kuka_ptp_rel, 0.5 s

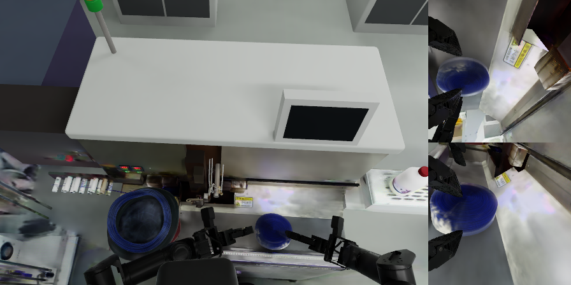R joints -46 -69 111 -74 -118 4 40, 313 -359 44, 43 64 -63, -5 -68 -73, 61. L joints -24 22 -73 -90 99 6 22, 330 -179 86, 34 -73 -59, -4 -64 77, 61. Camera 75 -40 1342, 47 -1 -88, -2 -100 -1

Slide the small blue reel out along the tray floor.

R: PTP_REL {A1 0.52, A2 0.66, A3 -0.11, A4 -0.85, A5 -0.38, A6 -1.11, A7 0.18}
R: GRIP(59.6)
L: GRIP(60.4)
